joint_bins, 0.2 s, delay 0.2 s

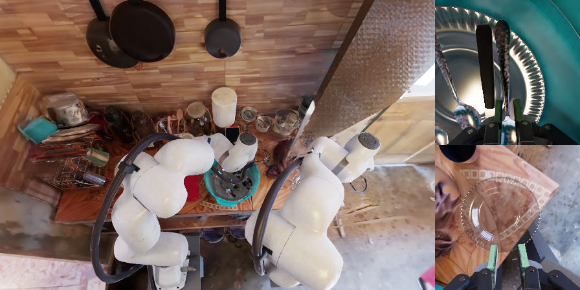R joints -61 -41 25 -162 19 127 6, 272 -490 231, 5 -7 -100, -83 -56 0, 29. L joints -7 14 -38 -132 14 142 -87, 363 -96 105, -1 0 -100, 54 -84 -1, 18. Camera -91 28 1210, 49 0 -87, -5 -100 -2

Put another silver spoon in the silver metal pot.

128 128 128 128 128 128 128 83 128 128 128 128 128 128 128 52
